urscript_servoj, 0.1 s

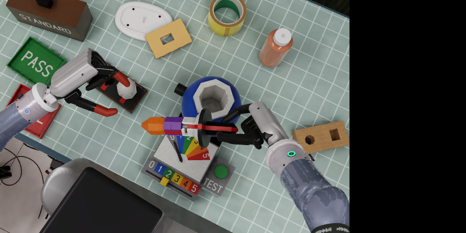R joints 109 -40 -23 -94 29 -21 -3, 410 -41 319, -30 87 -39, 86 7 -51, 25, tips -12 74 144, -28 113 143, -27 76 81, -46 83 80, -63 89 75. L joints -38 -81 7 -81 89 98 -40, 374 165 312, -2 -100 -5, 82 -4 57, 52, tips 14 57 146, 28 125 143, 26 80 79, 43 81 74, 61 89 69. Camera 230 -36 1109, 19 10 -98, 47 -88 0
servoj([1.8968, -0.6930, -0.4044, -1.6377, 0.5145, -0.3695, -0.0563]) # right
rq_move(192) # right
set_thumb([-0.012, 0.074, 0.144]) # right
set_index([-0.028, 0.113, 0.143]) # right
set_middle([-0.027, 0.076, 0.081]) # right
set_ring([-0.046, 0.083, 0.080]) # right
set_little([-0.063, 0.089, 0.075]) # right
servoj([-0.6611, -1.4096, 0.1145, -1.4098, 1.5481, 1.7126, -0.6904]) # left
rq_move(123) # left
set_thumb([0.014, 0.057, 0.146]) # left
set_index([0.028, 0.125, 0.143]) # left
set_middle([0.026, 0.080, 0.079]) # left
set_ring([0.043, 0.081, 0.074]) # left
set_little([0.061, 0.089, 0.069]) # left

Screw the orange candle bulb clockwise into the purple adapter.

servoj([1.8476, -0.6679, -0.2947, -1.6821, 0.4961, -0.2474, -0.1996]) # right
rq_move(255) # right
set_thumb([-0.013, 0.073, 0.144]) # right
rq_move(108) # left
